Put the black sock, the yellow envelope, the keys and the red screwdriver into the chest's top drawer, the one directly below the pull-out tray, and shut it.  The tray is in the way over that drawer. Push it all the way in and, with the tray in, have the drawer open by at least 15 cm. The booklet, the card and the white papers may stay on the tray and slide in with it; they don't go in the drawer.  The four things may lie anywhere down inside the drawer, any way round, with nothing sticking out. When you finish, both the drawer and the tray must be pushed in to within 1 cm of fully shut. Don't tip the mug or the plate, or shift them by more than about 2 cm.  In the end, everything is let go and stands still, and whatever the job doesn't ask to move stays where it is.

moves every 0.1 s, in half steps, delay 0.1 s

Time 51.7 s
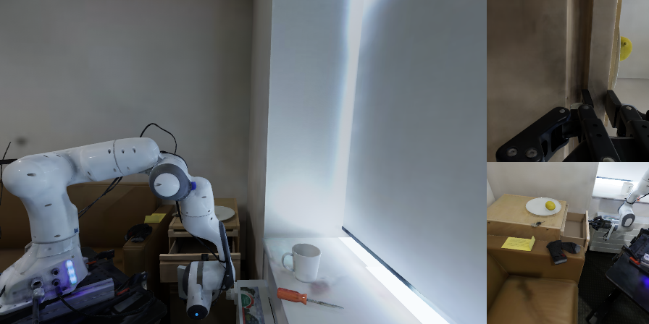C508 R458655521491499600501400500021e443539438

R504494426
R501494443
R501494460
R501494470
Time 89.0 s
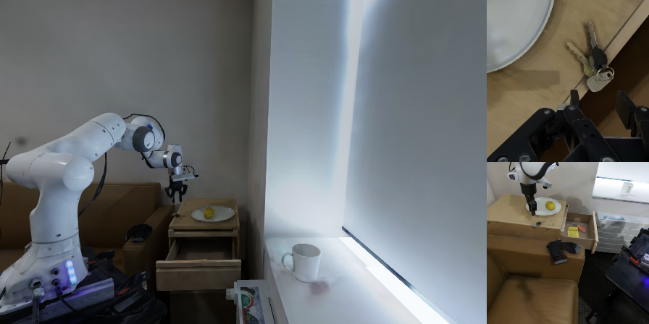C508 R399615611502600501421502439043e383512497

R495482491497496504500
R495486491497496504500
R495486491
R495486491
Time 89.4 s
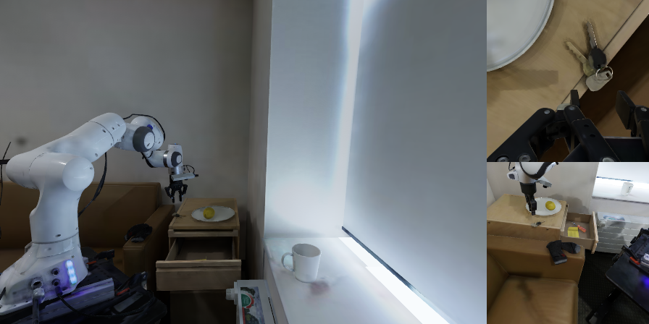C508 R399615611502600501422502438043e383512497

R495486491
R495486491
R495486491
R495486491
R497488493
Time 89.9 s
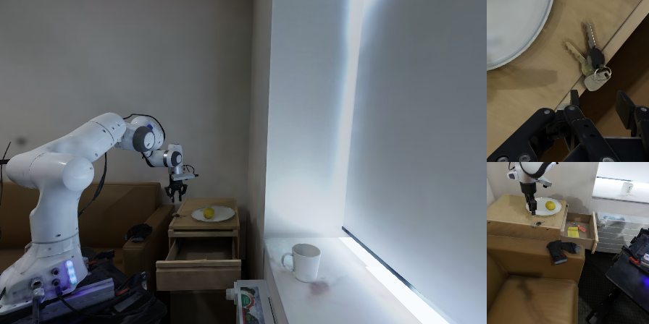C508 R399614610501600500422501437043e383511497

R499492496
R499496496
R499500496
R499500496
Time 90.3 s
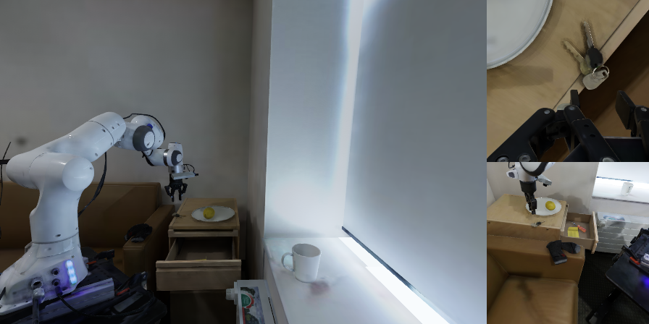C508 R398613610501600500422501437043e383511496

R497510495500490502523
R495520495500480502523
R491546492500456502520
R487570492500436500510
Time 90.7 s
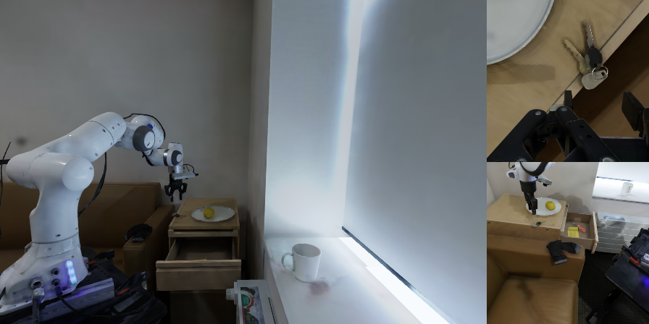C508 R398614610500600500428500430065e383512497

R489582494500432498500
R492586501502438498500
R497574508505454497500
R500560512507468497500
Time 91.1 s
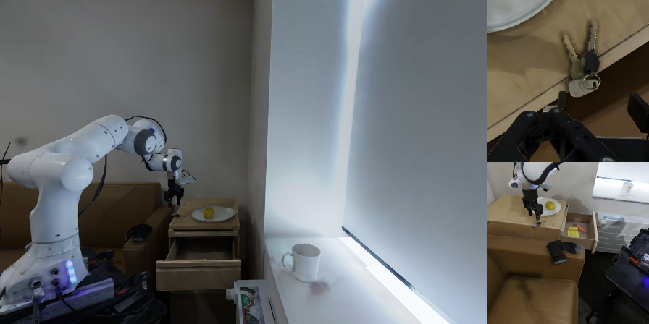C508 R395623607499600497451496413066e384514497

R503548517509482497500
R505542519509490497500
R507542519509494497500
R507544519507496497500
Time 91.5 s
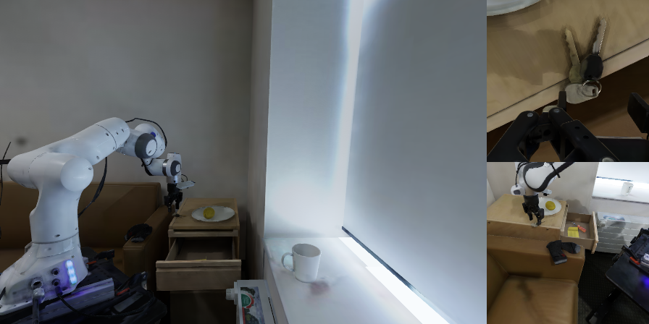C508 R395629606499600497460496408066e384518498

R507544521507498497500
R507542521507498495500
R506534523509498495500
R506524523509498495500
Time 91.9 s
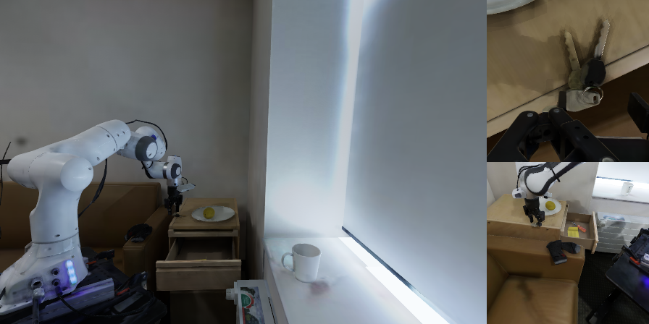C508 R395633606498600496461496408066e385520498

R506518523509498495500
R507514521507498495500
R505514521507498495500
R505514519507498495500
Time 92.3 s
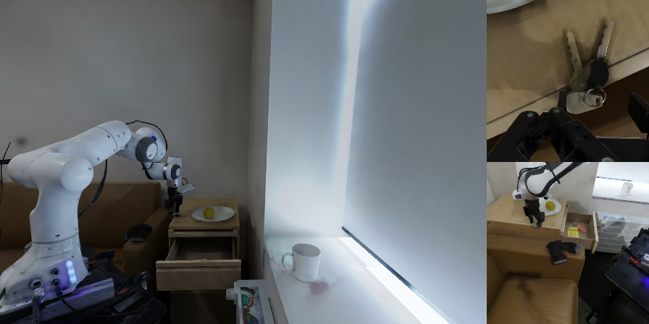C508 R395633606498600497461497408066e385521498

R505516519507498497500
R505516519507498497500
R505516519507498497500
R505516519507500497500
R505516519507500497500
R503514517505500497500
R504512515505500497500
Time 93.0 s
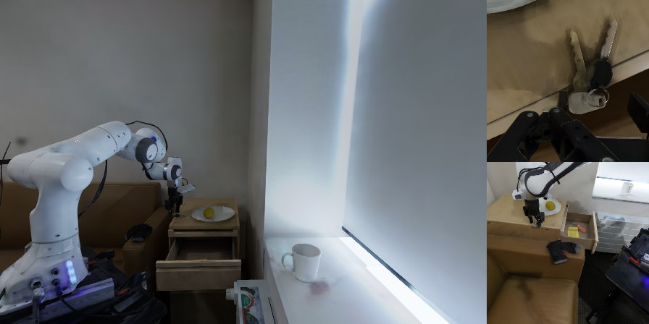C508 R395634607499600498461497408066e385522498

R504510513505500497500
R502508512505500497500
R502508512505500497500
R502508512505500497500
R504508513505500497500
R504508511505500497500
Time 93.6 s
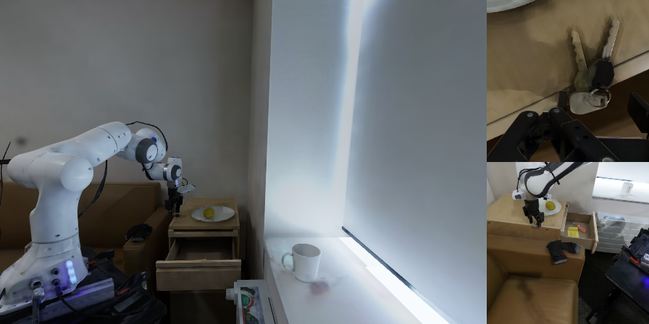C508 R395634607499600498461498408066e385522499

R502508511
R503508509
R501508508
R501508508
R501506508
R503506509
R503506509
R503506509
R503506509
R501506508
R501506506
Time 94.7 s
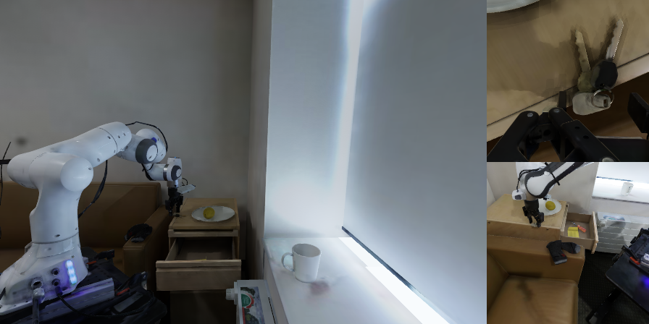C508 R396635608499600499461499408066e385523499

R501506506
R501504506
R501504506
R501504504
R499504504
R499504504
R499504504
R499502504
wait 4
R500492502
R500480502
R500454500500506498500
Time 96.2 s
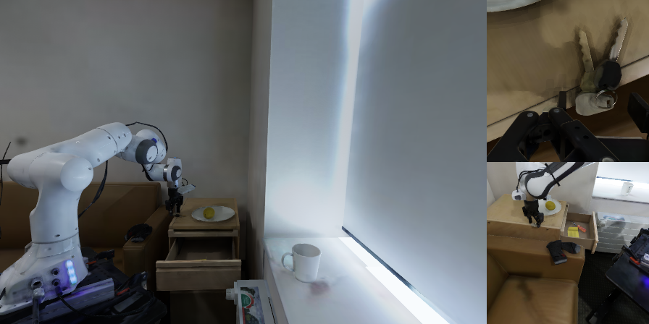C508 R396635609500600500462500408066e385523499

R500428498500510498500
R503408496498534498500
R504394490496556499500
R503400480494568501500
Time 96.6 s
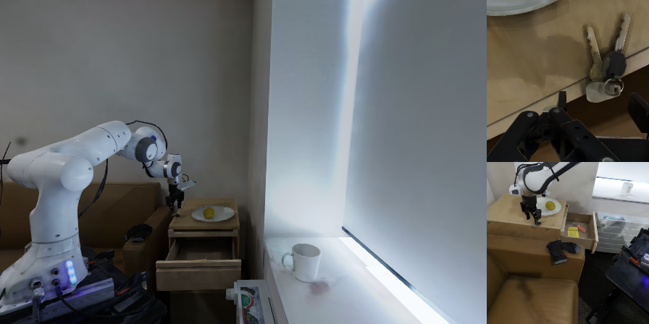C508 R396626613501600504450503413066e384519498

R502410474491572503500
R503434468490558500500
R502454466490546500500
R500474465490528500500
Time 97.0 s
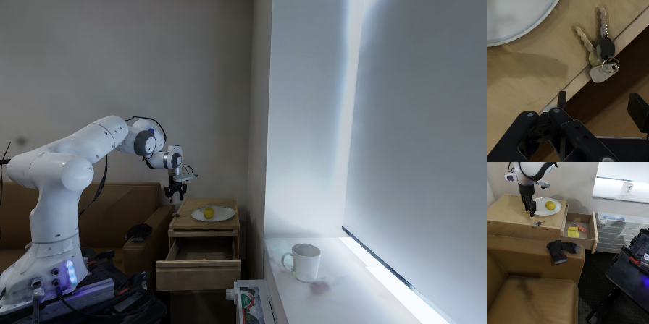C508 R397615614501600504427503432066e383515497

R498484465490516500500
R498488465489510502500
R498488465491506503500
R497488467492504501500
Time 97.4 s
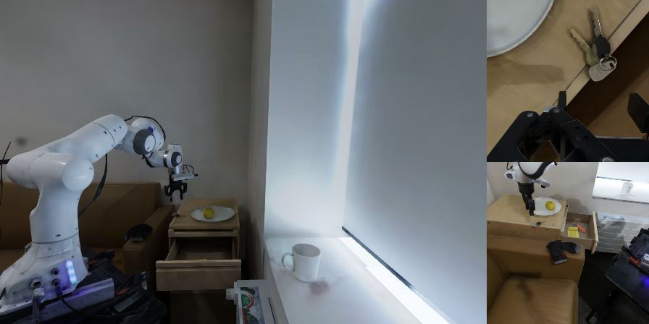C508 R397615614501600503423503436066e383514497

R499488467492504501500
R499486467492504501500
R499486469492504501500
R499486469492504501500
R499486469492504501500
R499486469492504501500
R499486469492504501500
R499486471494502501500
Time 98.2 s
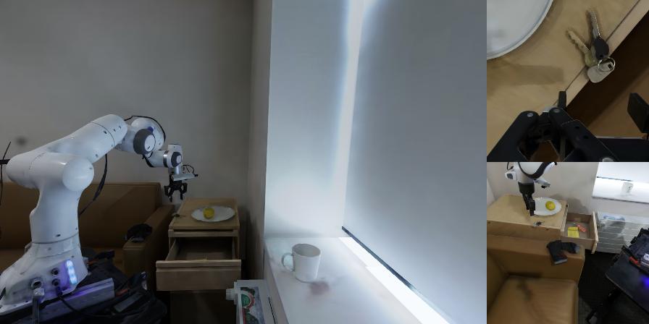C508 R397614613501600502423502437066e383513497

R498490477
R496494485
R498500489
R497502493
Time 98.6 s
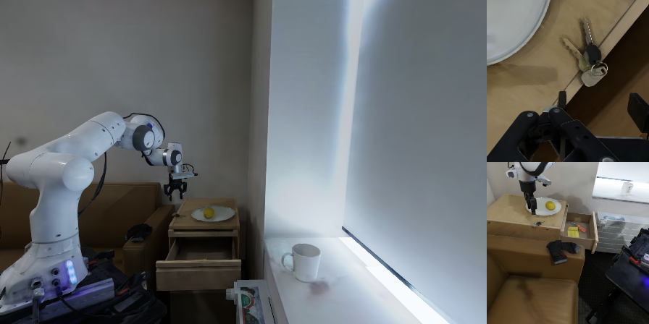C508 R397613610501600500422501437066e383510496

R497504495
R498502498
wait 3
R496512497500490500500
R496522497500480500500
R494546497500454500500
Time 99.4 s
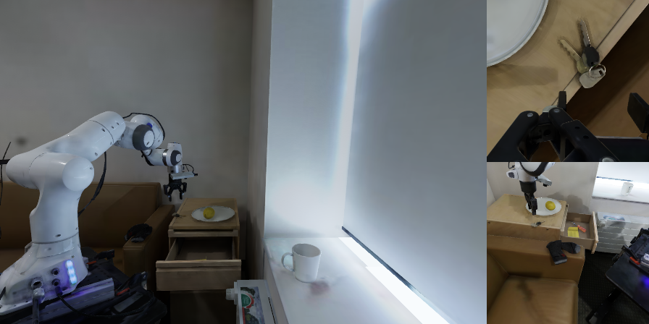C508 R397613610500600500423500436066e382510496

R494568499500430500500
R495578503502428500500
R496582510504432501500
R499572516508450503500
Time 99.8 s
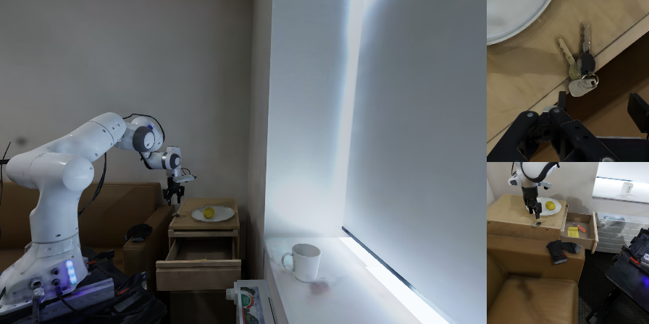C508 R395621606501600496446497416066e383512497

R503560521508462503500
R504548523508476503500
R506544525508484501500
R505542529510488502500
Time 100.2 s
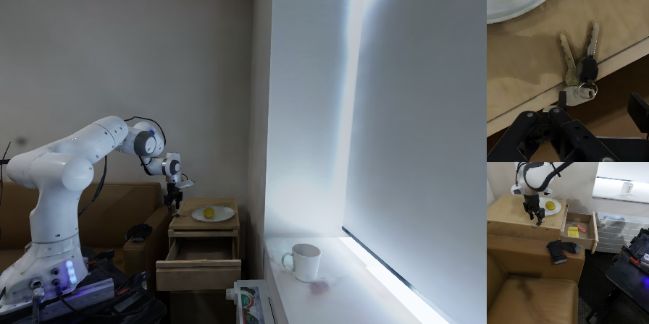C508 R395628605501600496458496410066e384516498

R505544531510490502500
R505542531510492502500
R505542531510494502500
R505532531508494501500
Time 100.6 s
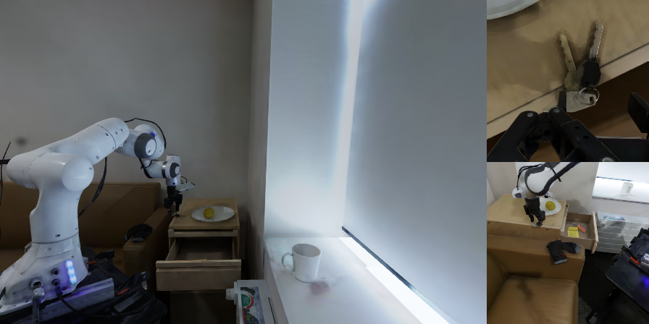C508 R395632605500600496459497409066e384518498

R505524531508494501500
R507518532508494501500
R505514529508494501500
R506514527508494501500
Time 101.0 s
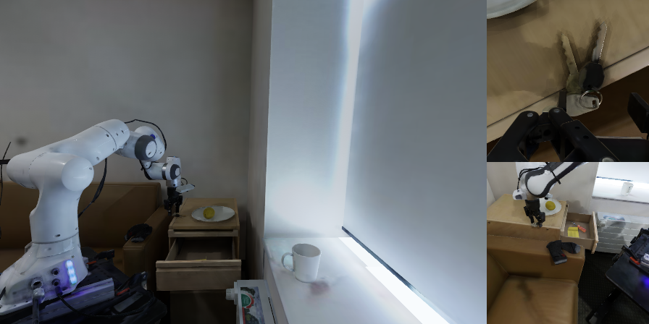C508 R395633605500600496459497409066e384520498

R504514527508494501500
R504514527508494501500
R504514527508494501500
R504514527508494501500
R504514527508494501500
R504514523508494501500
R505512517506496501500
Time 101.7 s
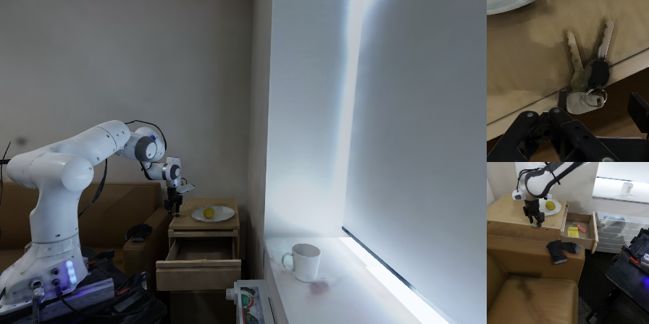C508 R395634607500600498461499408066e384521499

R504508511
R503502507
R501498506
R501498506
